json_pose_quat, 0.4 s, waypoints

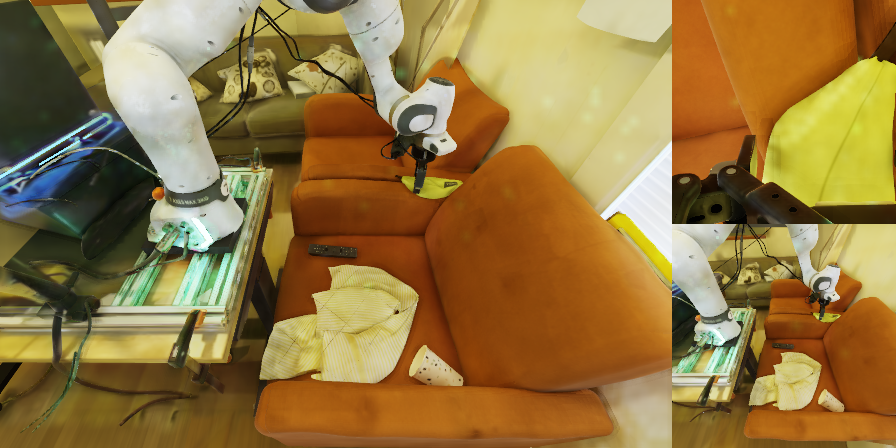R 578 287 207, -1 0 -100, 25 97 0, 88. Camera 317 -475 826, -3 68 -73, 100 1 -3
{"arm": {"position": [0.578, 0.287, 0.207], "rotation": [0.003, -0.124, -0.992, 0.002], "gripper": 0.088}}

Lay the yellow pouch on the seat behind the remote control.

{"arm": {"gripper": 0.044}}
